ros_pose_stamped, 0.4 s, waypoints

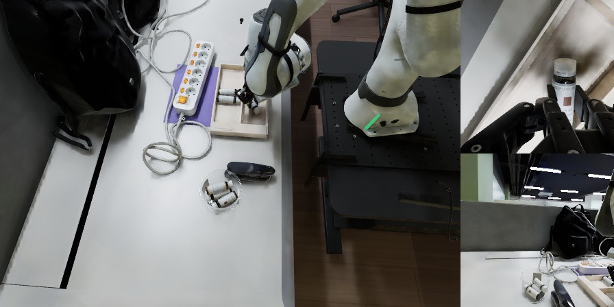R 359 -41 29, 4 1 -100, 83 56 4, 23. Camera 383 585 875, 4 -45 -89, -100 -7 -1
pose: {position: {x: 0.3592, y: -0.0408, z: 0.0294}, orientation: {x: 0.470, y: 0.883, z: 0.014, w: 0.016}}
gripper: {position: 0.0234}

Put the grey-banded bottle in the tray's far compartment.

pose: {position: {x: 0.3515, y: -0.0329, z: 0.0754}, orientation: {x: 0.456, y: 0.889, z: 0.028, w: 0.027}}
gripper: {position: 0.0002}
